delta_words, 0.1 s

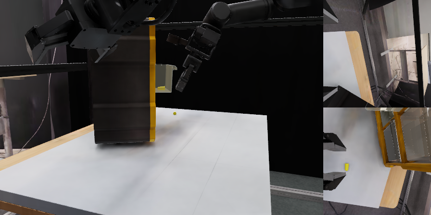R 70 112 1011, -44 90 1, 3 0 100, 42. L -170 9 460, -66 57 49, 59 -1 80, 107. Camera 224, 0 19 98, 100 0 0

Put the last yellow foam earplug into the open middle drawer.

R right 3 down 40 away 12 cw 2 tipright 1 open 1
